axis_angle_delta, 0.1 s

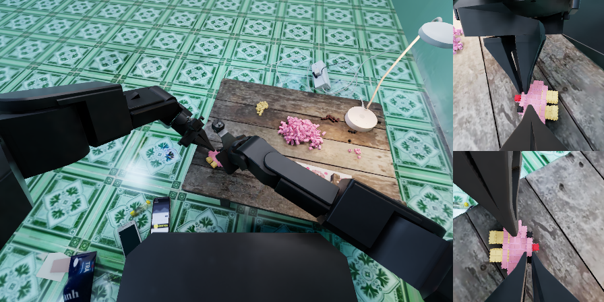R 514 33 25, 41 39 -83, 68 -73 -1, 5. L 532 74 34, -43 -74 -52, -79 59 -17, 0. Base. Camera 217 24 570, 50 1 -87, 0 -100 0

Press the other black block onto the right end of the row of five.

right position: -0.1 -0.1 -0.5; rotation: -0.54 0.60 -0.59 0.6; gripper: 0.2
left position: -0.2 0.2 -0.3; rotation: -0.96 -0.20 -0.19 0.7
base: 0.0 0.0 0.0
